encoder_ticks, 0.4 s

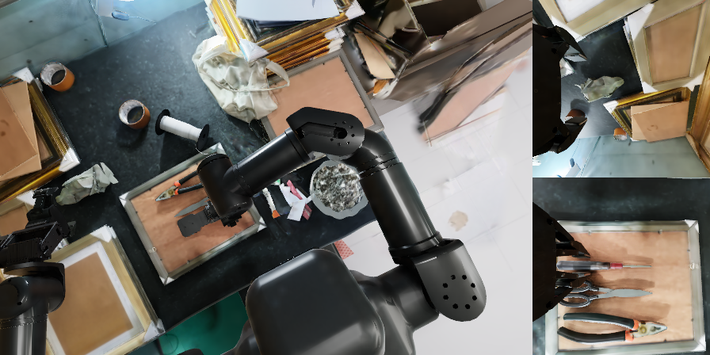R joints -88 -3 104 -99 -96 67 -10, 303 92 30, 0 14 -99, 100 2 1, 29. L joints -23 86 -35 -102 170 -4 45, 507 475 133, 57 -7 -82, 80 -21 57, 104. Camera 225 -3 967, 13 -7 -99, -43 -90 0
1050,2015,3227,925,956,2813,1934,29,1792,3023,1655,889,3983,2007,2560,104

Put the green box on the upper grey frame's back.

1020,1969,3196,884,877,2833,1879,34,1792,3023,1655,889,3983,2007,2560,104
